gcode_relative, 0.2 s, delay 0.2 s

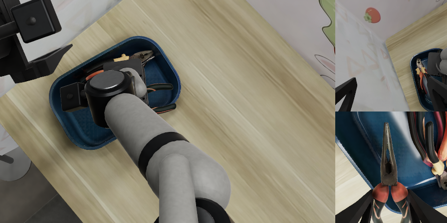R 314 153 101, 7 -4 -100, 55 84 1, 42. L 279 255 371, 79 2 -61, -30 -85 -43, 89. Camera 218 -56 1017, 14 16 -98, 75 -66 0

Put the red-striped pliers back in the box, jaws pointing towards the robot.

T1 G91 G1 X-4.4 Y8.9 Z-7.9 A-0.1 B-0.4 C11.6 S0.0
